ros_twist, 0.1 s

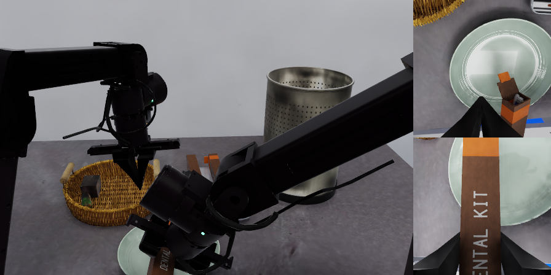R 149 58 105, 46 41 -79, -7 -87 -49, 35. L 303 113 152, -10 -8 -99, -2 -100 8, 0. Camera -327 3 545, 91 -3 -42, -3 -100 0

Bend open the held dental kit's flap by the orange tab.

right_twist: {linear: {x: 0.029, y: 0.005, z: -0.004}, angular: {x: -0.01, y: 0.46, z: 0.00}}
right_gripper: {position: 0.029}
left_twist: {linear: {x: 0.000, y: 0.000, z: 0.000}, angular: {x: 0.00, y: 0.00, z: 0.00}}
left_gripper: {position: 0.000}
